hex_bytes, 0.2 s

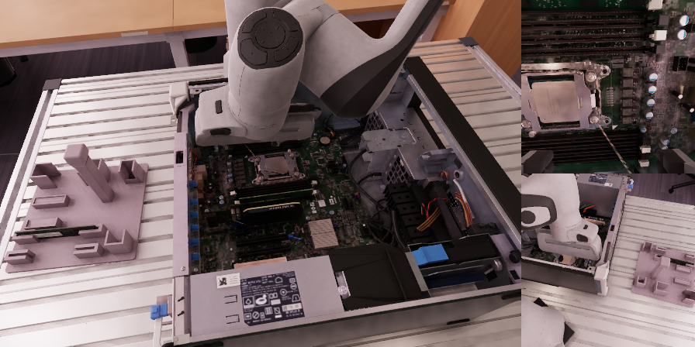R -20 456 405, -10 94 32, -99 -6 -13, 73. Camera 510, -1 81 59, 100 1 0

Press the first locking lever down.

7ED80280E8068037FA06F
